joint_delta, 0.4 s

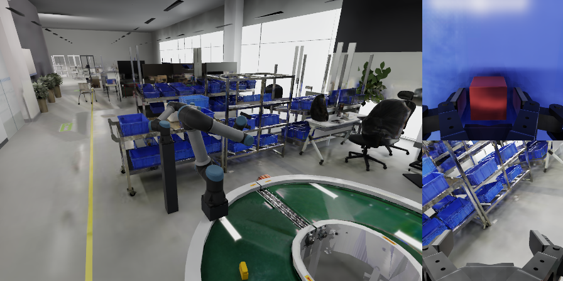R joints -178 -105 132 -172 -44 -5, 429 -279 540, 56 73 -40, 65 -68 -34, 85. L joints -141 -21 36 -105 -90 39, 600 1250 126, 0 0 -100, 0 -100 0, 54. Camera -584 -1697 1084, 42 83 -37, 89 -45 0

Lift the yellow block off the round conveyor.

R500500500500500500501 L500490498511500500531
